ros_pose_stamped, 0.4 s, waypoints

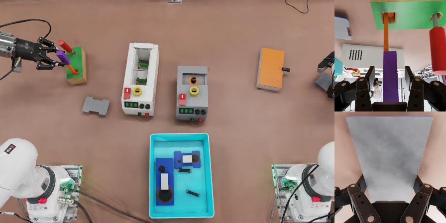R 405 -758 14, -28 -25 -93, 66 -75 0, 77. L 501 479 185, 12 -76 -64, 99 14 2, 52. Camera -38 27 1054, 32 1 -95, -1 -100 -1
right_pose: {position: {x: 0.4052, y: -0.7578, z: 0.0137}, orientation: {x: 0.918, y: 0.347, z: -0.179, w: 0.070}}
right_gripper: {position: 0.0765}
left_pose: {position: {x: 0.5014, y: 0.4795, z: 0.1853}, orientation: {x: 0.598, y: 0.681, z: -0.271, w: 0.324}}
left_gripper: {position: 0.0524}

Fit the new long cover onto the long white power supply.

right_pose: {position: {x: 0.4041, y: -0.7568, z: 0.0572}, orientation: {x: 0.918, y: 0.347, z: -0.179, w: 0.069}}
right_gripper: {position: 0.0368}
left_pose: {position: {x: 0.4971, y: 0.5049, z: 0.2203}, orientation: {x: 0.597, y: 0.681, z: -0.273, w: 0.325}}
left_gripper: {position: 0.0522}
